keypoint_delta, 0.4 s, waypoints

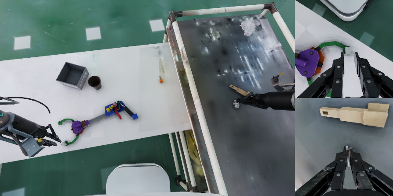R 509 675 220, -20 94 29, 84 32 -45, 4. L -389 731 17, 27 93 -24, -72 3 -69, 19. Camera 809, 5 95 32, 100 -5 0

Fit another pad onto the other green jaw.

R395432493449473510433479509 L500500500503500503497500497
